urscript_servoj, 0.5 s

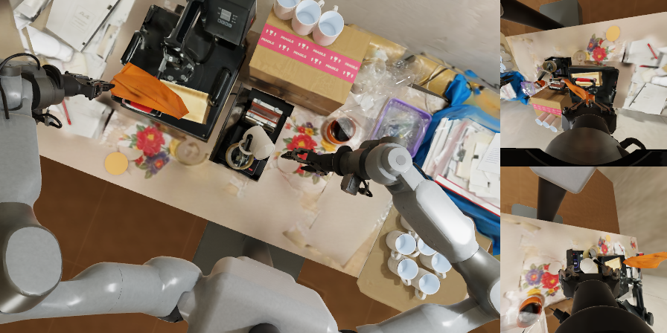R joints 38 48 -68 101 17 32 -59, 392 53 348, -17 58 -80, 6 82 58, 88. L joints 65 58 16 -84 64 -29 -59, 388 581 474, 39 -22 -90, 4 97 -22, 9. Camera 284 145 1331, 5 2 -100, 37 -93 0
servoj([0.6557, 0.8394, -1.1898, 1.7645, 0.2931, 0.5618, -1.0248]) # right
rq_move(3) # right
servoj([1.1360, 1.0149, 0.2711, -1.4726, 1.1151, -0.4982, -1.0223]) # left
rq_move(228) # left

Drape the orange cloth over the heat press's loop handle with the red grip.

rq_move(0) # right
servoj([1.2276, 0.9787, 0.3417, -1.4729, 1.0149, -0.4719, -0.9185]) # left
rq_move(255) # left
